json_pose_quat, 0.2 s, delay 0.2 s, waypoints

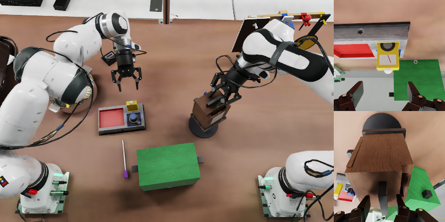R 282 -199 276, -33 48 -81, -83 -56 1, 48. L 396 175 148, -85 -14 -51, 15 -99 2, 76. Camera -151 -7 1105, 42 0 -91, 2 -100 1
{"right": {"position": [0.282, -0.199, 0.276], "rotation": [0.138, -0.839, 0.450, 0.271], "gripper": 0.048}, "left": {"position": [0.396, 0.175, 0.148], "rotation": [0.046, 0.866, 0.058, -0.494], "gripper": 0.076}}

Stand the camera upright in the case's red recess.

{"right": {"position": [0.279, -0.200, 0.273], "rotation": [0.143, -0.840, 0.451, 0.266], "gripper": 0.000}, "left": {"rotation": [0.046, 0.867, 0.056, -0.493]}}
